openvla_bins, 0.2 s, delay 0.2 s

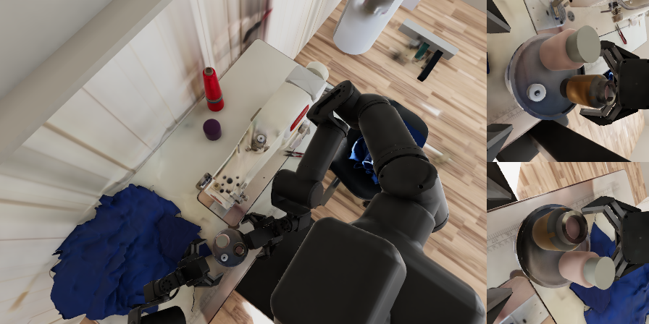R 18 255 852, -59 46 67, -40 -88 25, 105. L -89 303 840, 62 -14 77, 48 85 -23, 105. Camera 951, 0 -26 -97

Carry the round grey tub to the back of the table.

123 131 131 129 131 129 253 133 126 131 128 130 129 253
